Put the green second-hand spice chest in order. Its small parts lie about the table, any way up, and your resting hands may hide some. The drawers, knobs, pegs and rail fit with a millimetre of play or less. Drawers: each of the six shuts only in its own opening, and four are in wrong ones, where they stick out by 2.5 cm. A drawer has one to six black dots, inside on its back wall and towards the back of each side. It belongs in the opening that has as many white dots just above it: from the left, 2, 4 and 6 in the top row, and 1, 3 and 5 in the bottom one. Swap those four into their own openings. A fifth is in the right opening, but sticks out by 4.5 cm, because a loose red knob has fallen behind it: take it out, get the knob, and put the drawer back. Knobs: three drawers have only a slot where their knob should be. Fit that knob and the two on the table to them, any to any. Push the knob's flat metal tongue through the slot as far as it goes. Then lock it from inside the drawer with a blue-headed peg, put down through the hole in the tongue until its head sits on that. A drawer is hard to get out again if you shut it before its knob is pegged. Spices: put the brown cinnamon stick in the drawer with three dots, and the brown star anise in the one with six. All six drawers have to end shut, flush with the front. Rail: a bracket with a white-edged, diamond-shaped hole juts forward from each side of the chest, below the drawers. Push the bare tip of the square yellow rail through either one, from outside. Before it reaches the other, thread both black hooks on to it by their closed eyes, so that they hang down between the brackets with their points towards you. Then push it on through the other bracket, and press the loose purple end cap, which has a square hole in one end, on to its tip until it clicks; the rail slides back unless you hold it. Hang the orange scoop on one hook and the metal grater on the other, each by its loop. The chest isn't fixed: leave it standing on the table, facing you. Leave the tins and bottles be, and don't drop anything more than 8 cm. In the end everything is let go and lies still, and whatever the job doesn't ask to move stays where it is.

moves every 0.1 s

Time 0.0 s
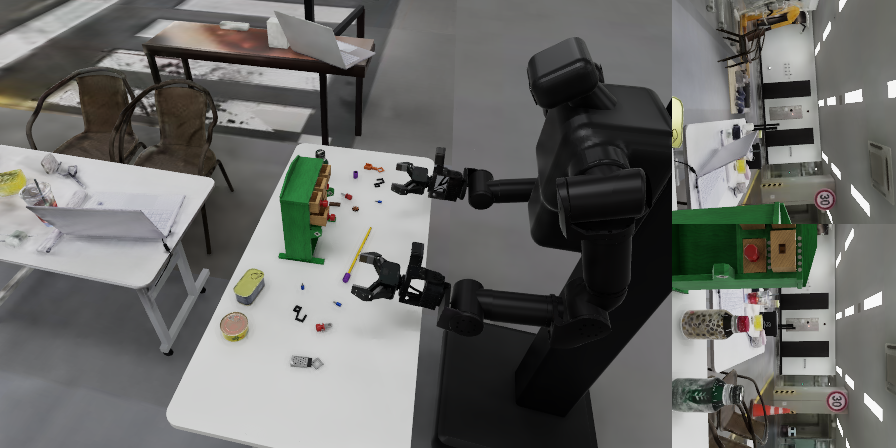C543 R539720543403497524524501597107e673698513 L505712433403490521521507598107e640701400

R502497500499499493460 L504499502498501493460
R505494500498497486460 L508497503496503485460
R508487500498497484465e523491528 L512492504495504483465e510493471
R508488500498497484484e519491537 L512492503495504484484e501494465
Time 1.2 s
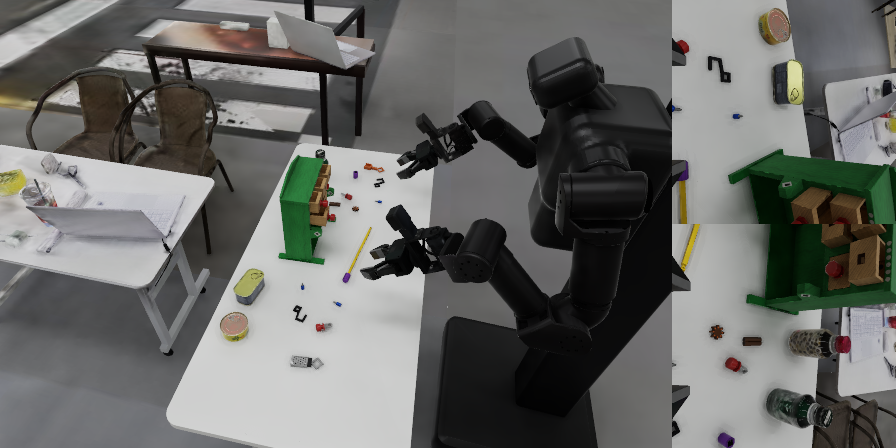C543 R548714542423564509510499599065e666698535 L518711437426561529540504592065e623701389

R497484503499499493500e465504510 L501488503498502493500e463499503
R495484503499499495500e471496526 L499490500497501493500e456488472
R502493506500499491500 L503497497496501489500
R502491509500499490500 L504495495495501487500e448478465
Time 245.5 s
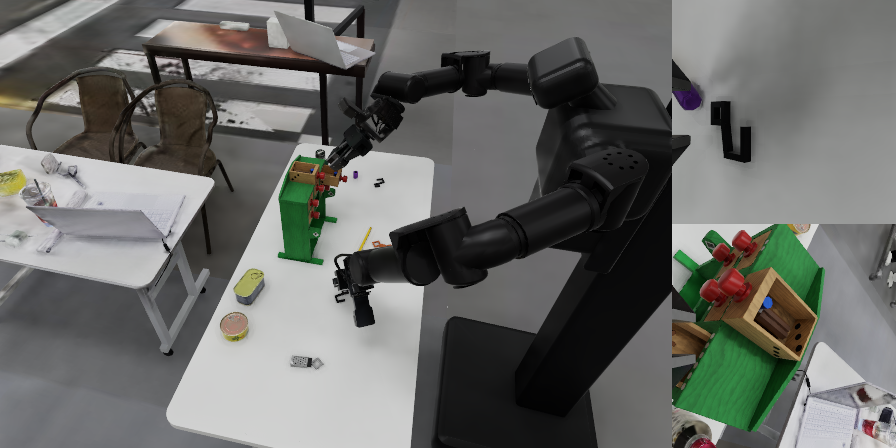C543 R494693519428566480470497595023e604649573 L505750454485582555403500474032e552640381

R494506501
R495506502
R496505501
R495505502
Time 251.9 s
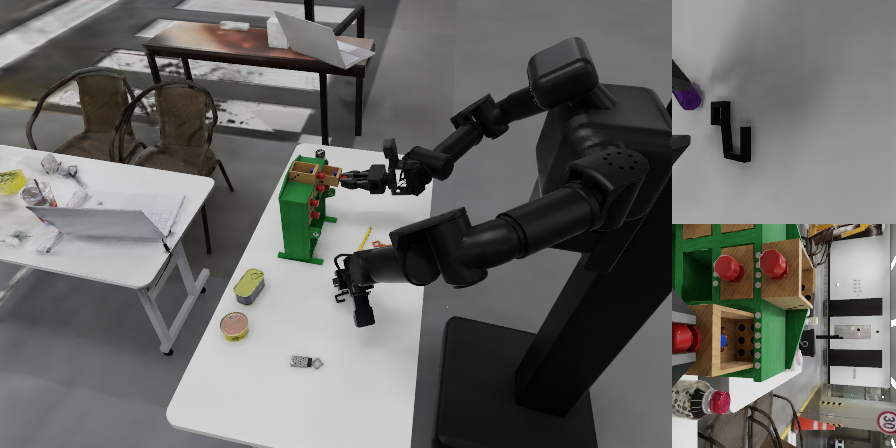C543 R503706518404520521521500598020e621680562 L505750454485582555403500474032e552640381

R499499501500500500481
R499499501500500500481
R499498501
R499496501
R499495501
R499495501
R500497501
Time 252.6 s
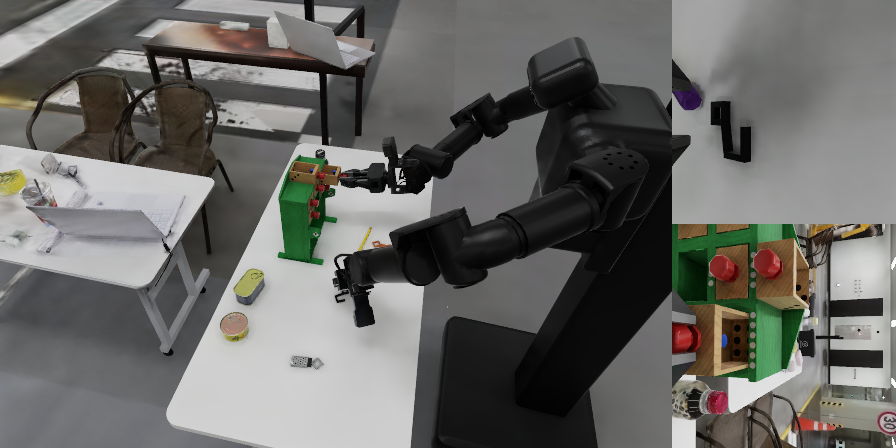C543 R503705519404520521521500598020e620679562 L505750454485582555403500474032e552640381

hold
hold
hold
R499500500500501501509
R498500500
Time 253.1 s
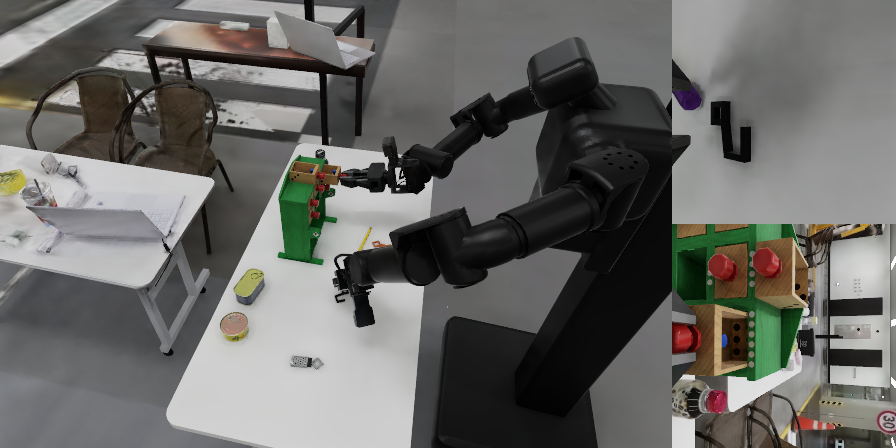C543 R503704519404519521522500598020e620679562 L505750454485582555403500474032e552640381

R497501500
R497502500
R494501501
R491500501
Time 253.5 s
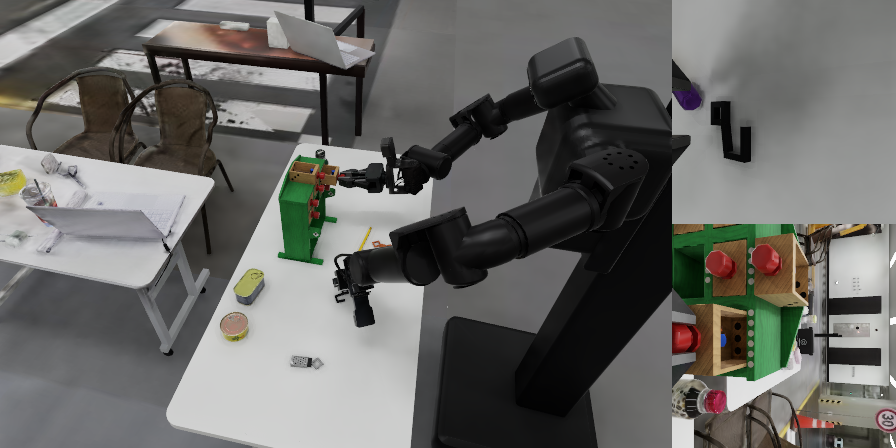C543 R501705519404519522522500598020e619679561 L505750454485582555403500474032e552640381

R486499503
R482500503
R481500504
R483500503
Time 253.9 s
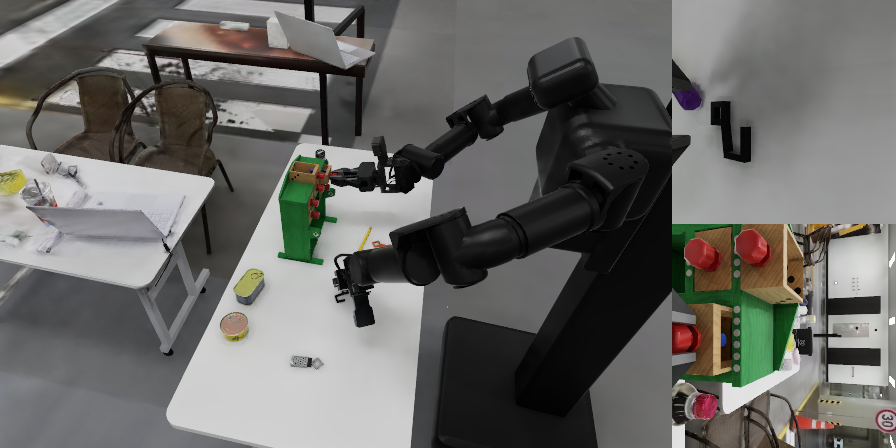C543 R494705521404519522522500598020e616679559 L505750454485582555403500474032e552640381

R487500503
R489500502
R491500501
R493500500
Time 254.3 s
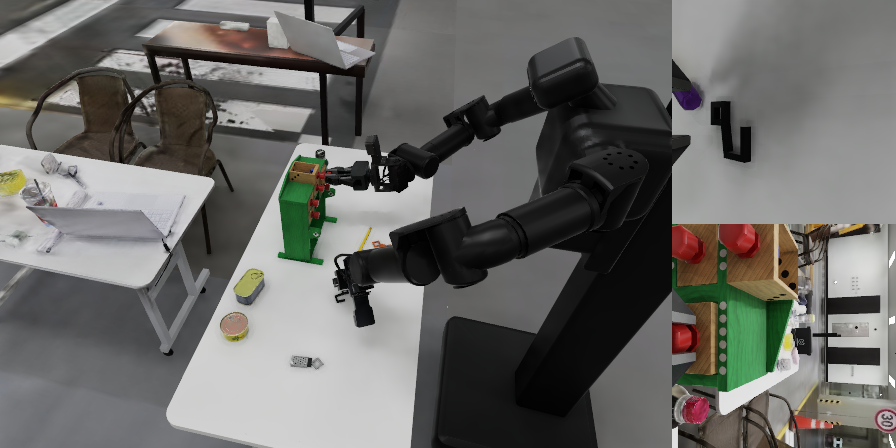C543 R490705522404519522522500597020e614679558 L505750454485582555403500474032e552640381

R497501500500499499514
R499501499500499499511
R500500500500500500507
hold
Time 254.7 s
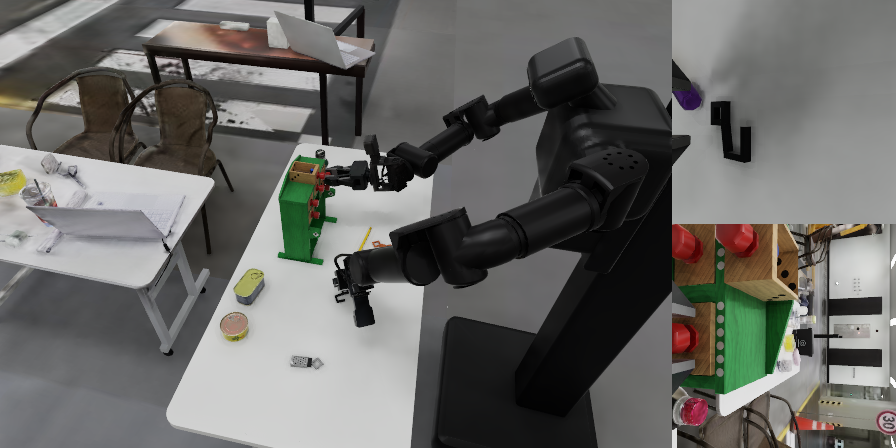C543 R490705522404519521522500598030e613679558 L505750454485582555403500474032e552640381

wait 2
R498501500
R495501501
R494500501
R493499501
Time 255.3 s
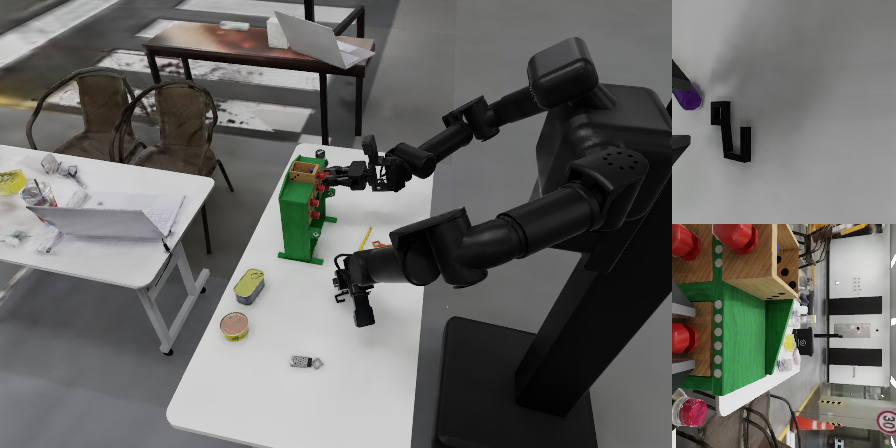C543 R488705522404519522522500598030e612679557 L505750454485582555403500474032e552640381

R496499501
R498499501
hold
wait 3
R513499497 L499500500503482488506
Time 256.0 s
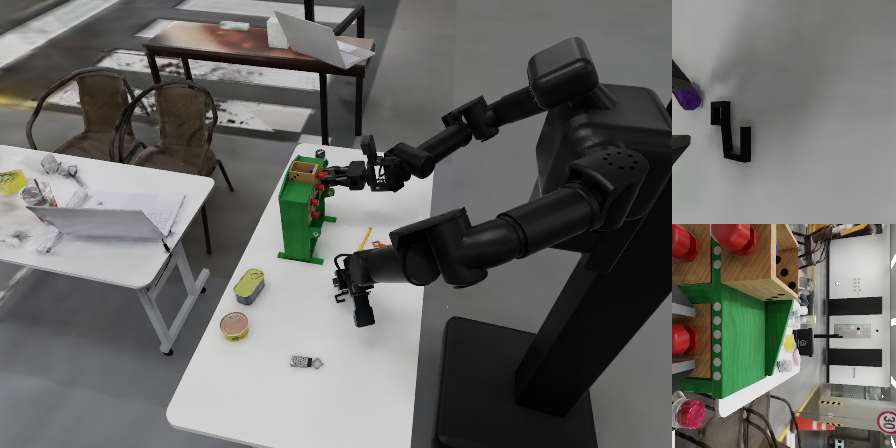C543 R488704522404519522522500598030e612679557 L505750454485582555405504469033e552641381

R527499494 L499500500506464476506
R523501491 L499500501508459472500
R511501489500499498500 L499500501508459472500
R504497489 L499501499507458472500
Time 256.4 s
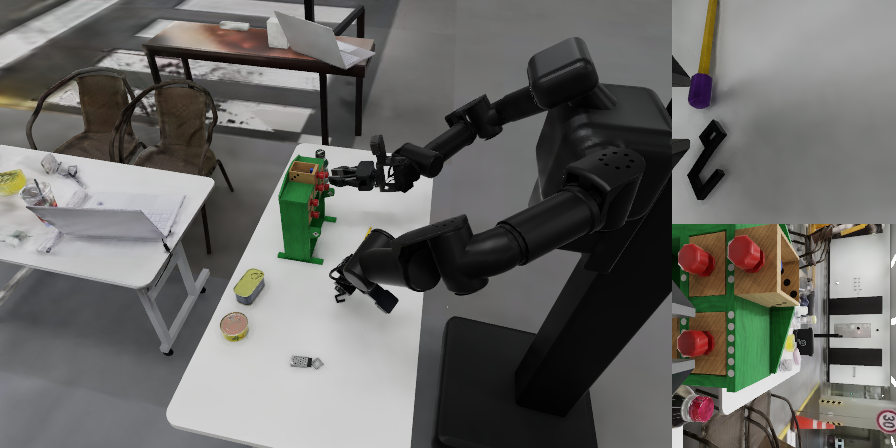C543 R494704520404519522522500598030e615679559 L505750455486582555439537430037e553644381

R503494489499500499500 L499501499507459473500
R503495488499500498500 L499501499508459473500
R503494488 L500502499508458472500e512522487
R502493489 L500502498507458472500e514522486
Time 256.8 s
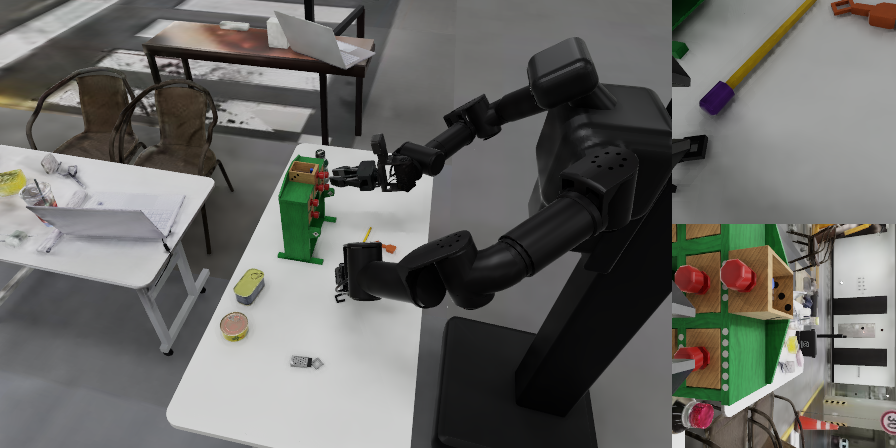C543 R495701516405521522522500598030e614678559 L504750454485582555517557420037e557651377

R503494489500499499500 L501502499508458472500
R502494488 L503501500509459472500
R501494488499500498500 L504502500508459471500
R500494488 L503502500508459471500
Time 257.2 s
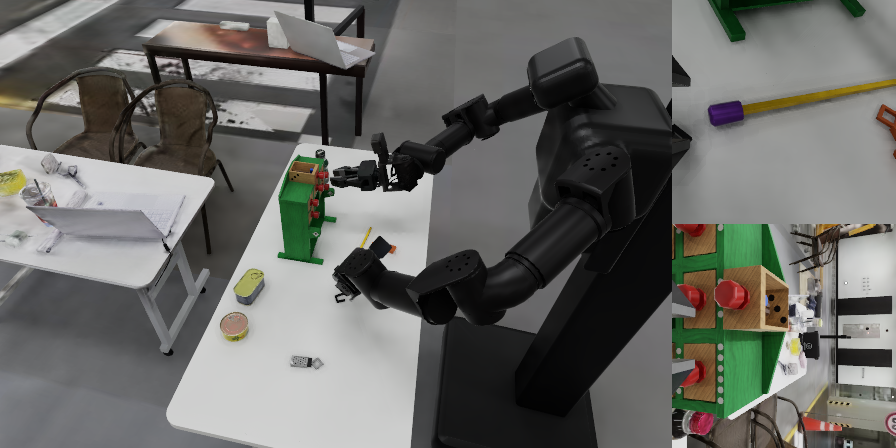C543 R495699512405523521522500598030e612678558 L504750454485582555580543458037e561657372

R498492488 L503500502508459472500
R498493489500499499500 L502501501503481478500
R498493489 L499500501500502485500e496509515
R498493490500500499500 L493500499500507489500e494508520
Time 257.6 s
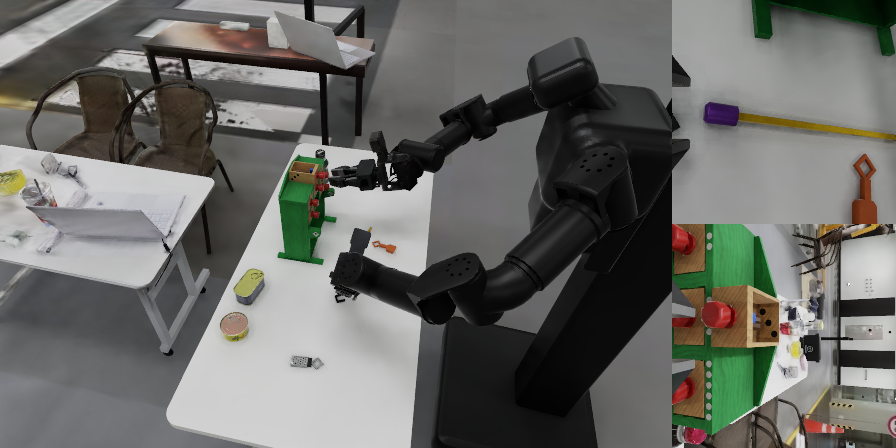C543 R494696509405524521522500598030e610677556 L505751454496583555596520478037e562659374

R499494490 L494500500500506491500
R499495491 L495502499499505492500
R500496492499500499500 L495500500500505492500
R500496493 L495500499500505492500
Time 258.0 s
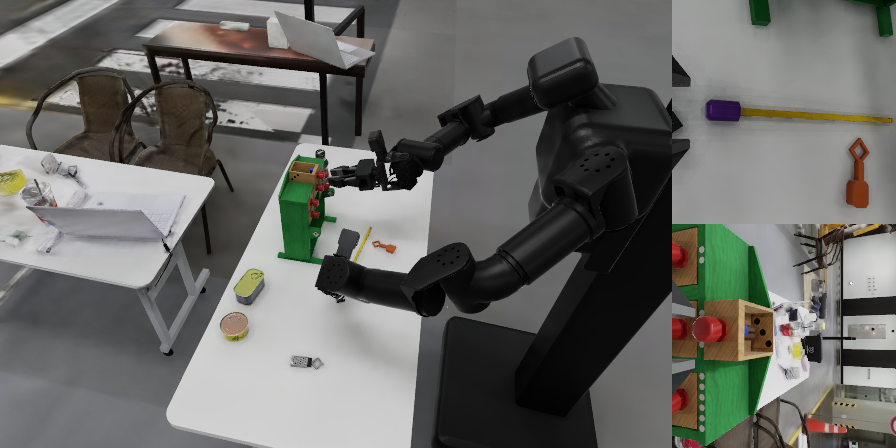C543 R494694506406526521522500598030e608677555 L504751453514583555595505468037e559662383

R499495492 L495500500500505492500
R499497494 L496500500500503495500
R500500496 L497500501
R501502499
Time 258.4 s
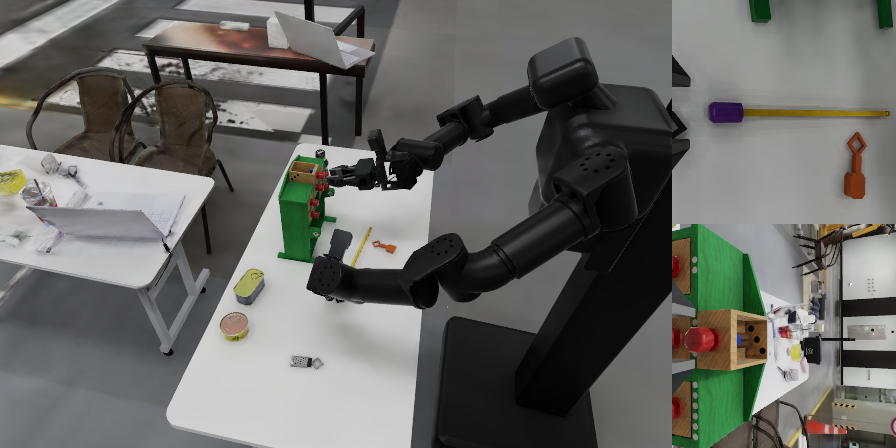C543 R493692504406525521522501598030e607677554 L503751453520582554594500465037e557663390

R501502499
R501502499
R501502499
R501502499
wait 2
R495502502500500499500
R490502504
R488500504
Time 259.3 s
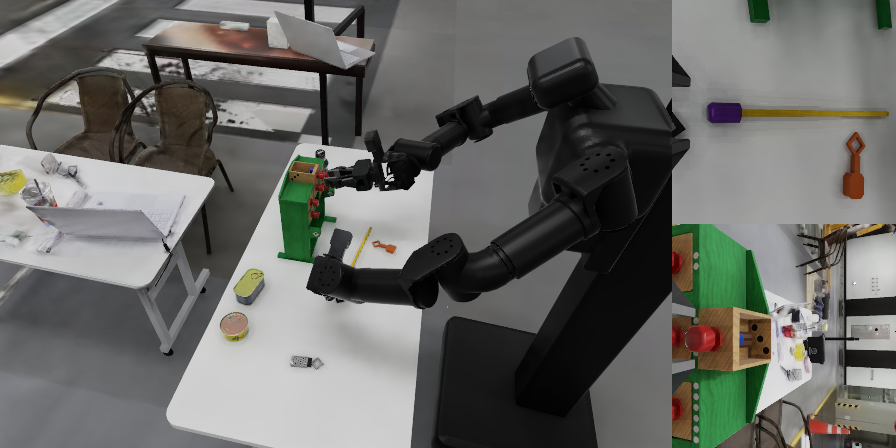C543 R491694505406527521522500598030e606677553 L503751453521582554594500465037e557663390

R490499503500500500500
R492498502
R492497502
R492497501
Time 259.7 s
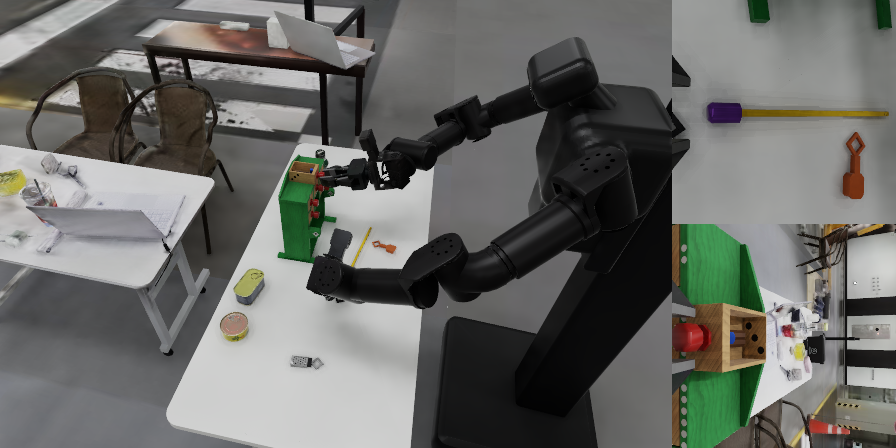C543 R488694506406527521522500598030e605676552 L503751453521582554594500465037e557663390

R494498501
R494498501
R494498501
R496498500500500500470
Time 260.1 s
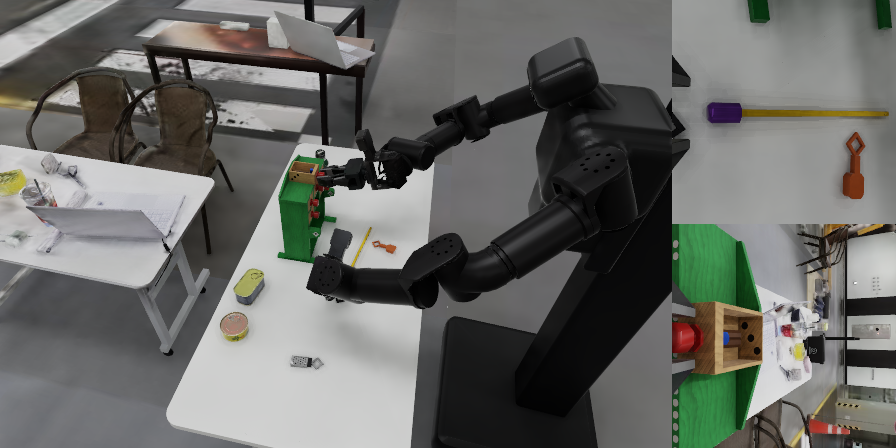C543 R486694506406527521522500598025e603676551 L503751453521582554594500465037e557663390

R498498500500500500470
R499498500500500500481
R499498500500500500482
R499498500500500500482
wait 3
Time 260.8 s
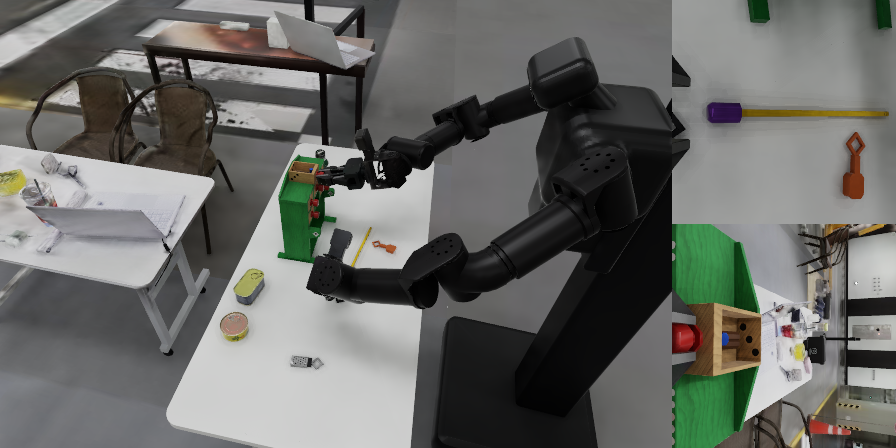C543 R486693506406527521522500598020e603675551 L503751453521582554594500465037e557664390

hold
R508492499 L504507512
R516484497 L509515524
R513486497 L509513521
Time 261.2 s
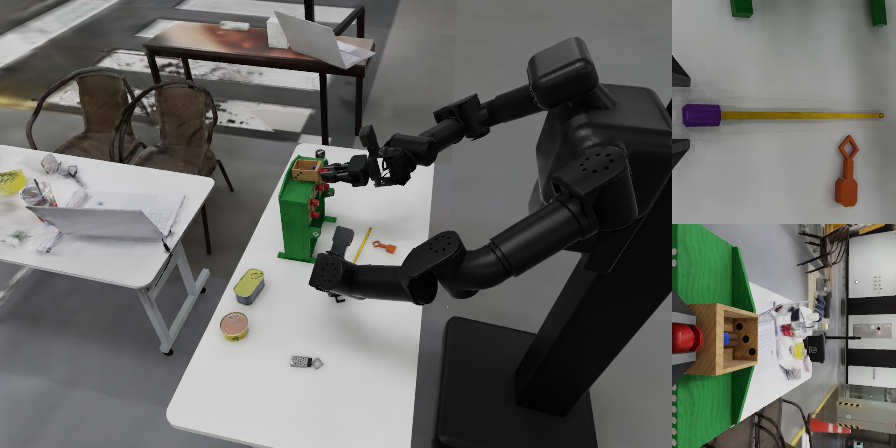C543 R489690505406528521522500598020e604675553 L505754459521581555593500465037e558665393

R519491495500499501490 L505508509
R530493493 L501505504
R532494492500499501490 L502505505
R531505491 L503504504
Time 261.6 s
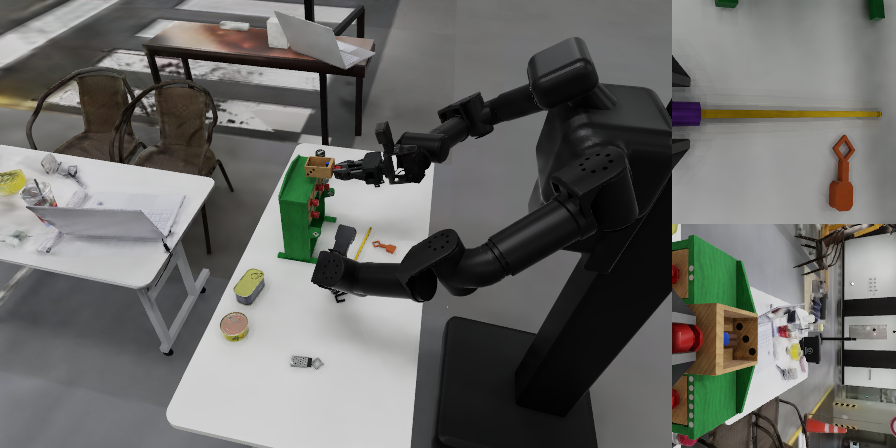C543 R498686503406526521522500598020e608675556 L506755462521581555594500465037e558666396

R532515492500499501490 L501504502
R530518492e523516500 L501503502
R524526494500500501490e523518497 L501502502
R520532495 L501502501
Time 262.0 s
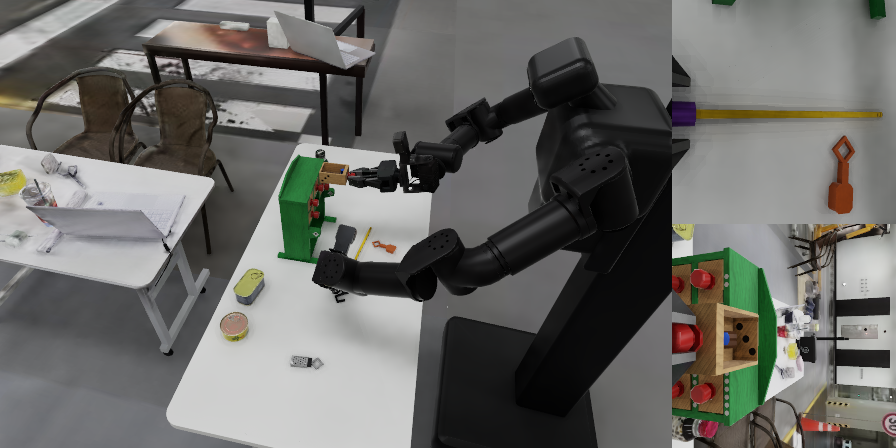C543 R509693501405523521522500598020e616681557 L506756463521581555594500465037e558667396

R517536494 L501502501
R511536496501499500490
R505535499
R504535499
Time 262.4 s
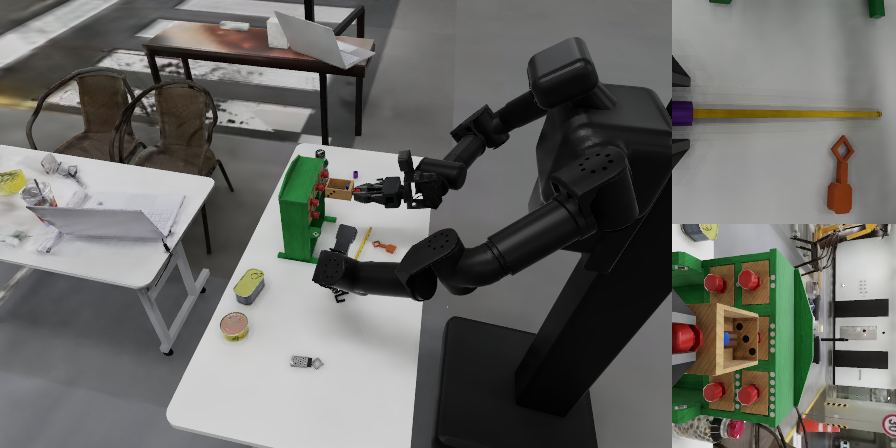C543 R512706500405522521522500598020e620685554 L507756463521581554594500465037e558667397

R503523498e509509492
R498516499e506508492
R493513501500500501490
R492512503
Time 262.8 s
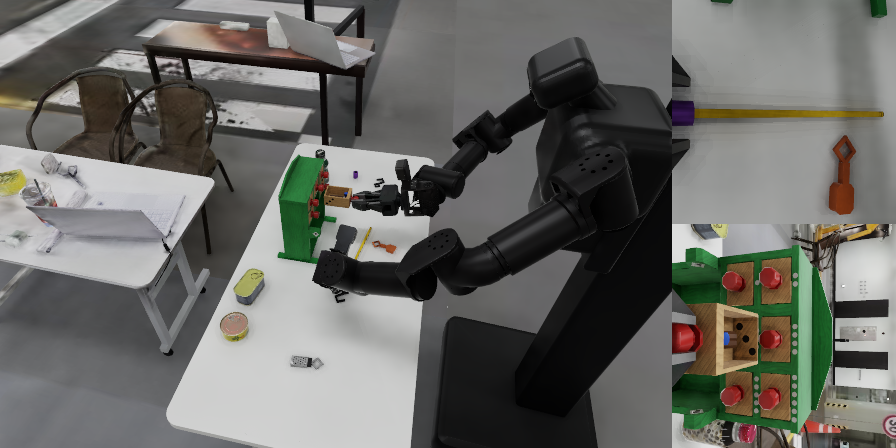C543 R511711500405521521521499598020e622688552 L507757463521581554594500465037e558667397

R493510502
R495508501
R495506500
R495505500
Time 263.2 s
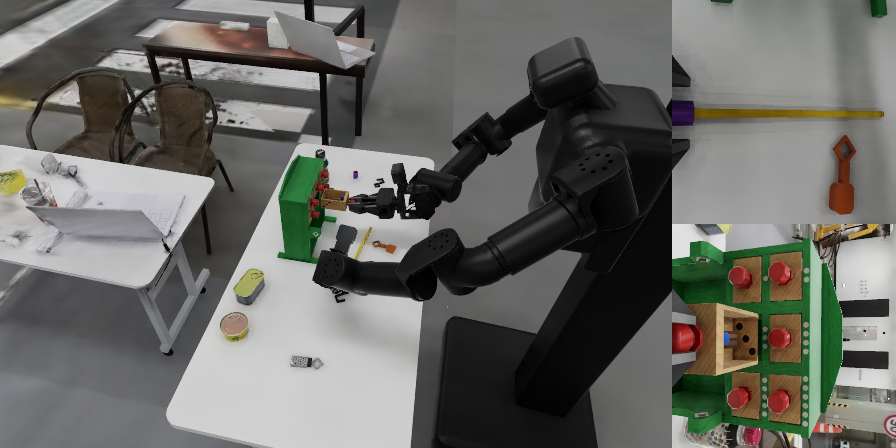C543 R509715501405521521522499598020e621688550 L507757463521582554594500465037e558667397

R495505501
R495504501
R497502500
L500500500500500500463
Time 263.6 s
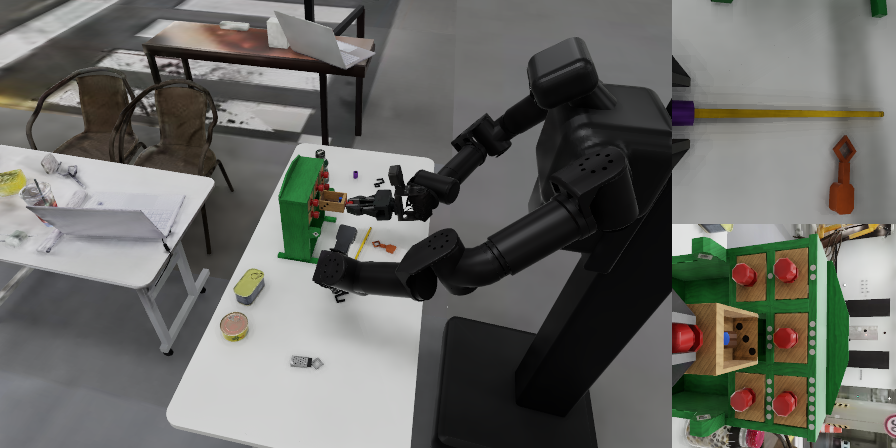C543 R507717501405522521522499598020e621689549 L507757463521582554594500465032e558667397

L500500500500500500463
L500500500500500500474
L500500499500500500483
L500500499500500500483
L500500500500500500483
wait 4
R498501500500500502490
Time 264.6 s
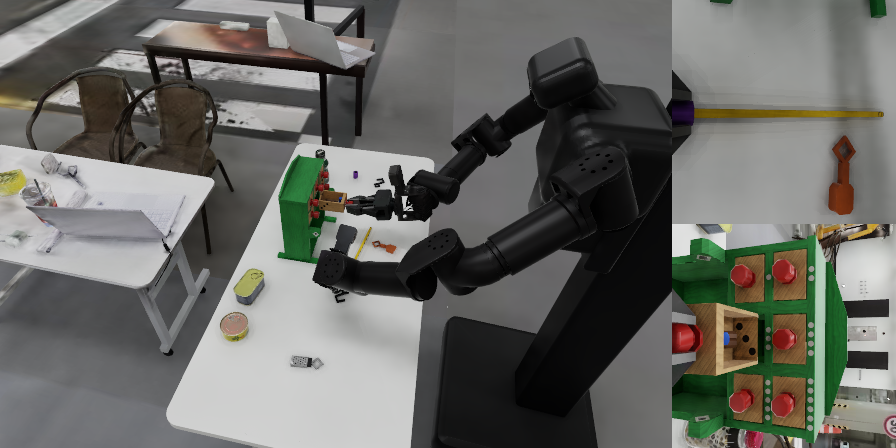C543 R507716501404520521521500598020e621689549 L507757463521581554594500465018e558667397

R497502500500500504490
R496504501
R496505501
R496502501
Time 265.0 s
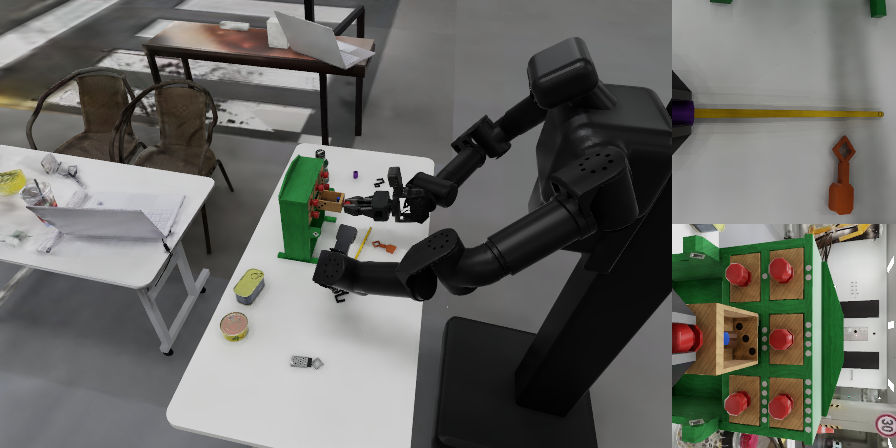C543 R505717501404518521521500598020e620689547 L507757463521581554594500465018e558667397

R497500501
hold
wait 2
R499501500
R498501500
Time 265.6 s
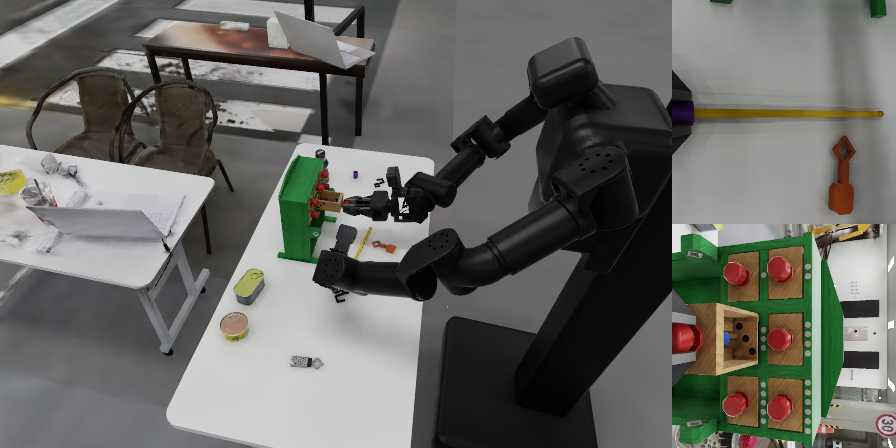C543 R504717501404518521521500598020e620689547 L507757463521581554594500465018e558667397

R498500501
R497500501
R495500501
R494500502
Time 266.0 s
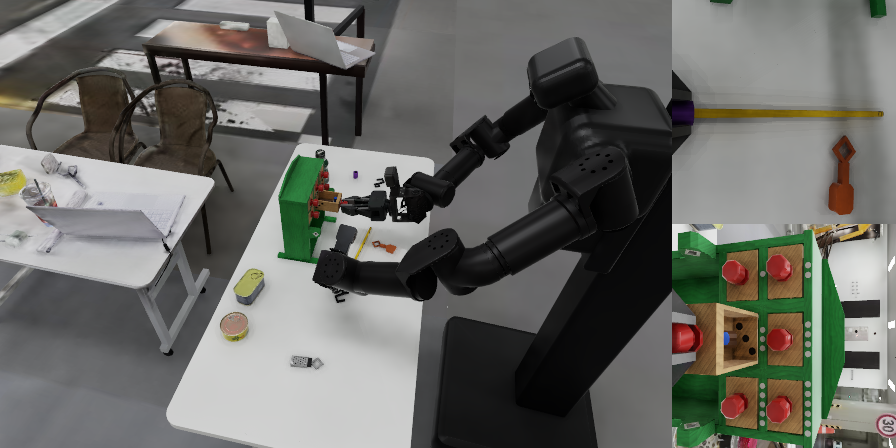C543 R503717502404518521521500598020e619689547 L507757463521581554594500465018e558667397

R496500501
hold
hold
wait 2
R498500500500500500509
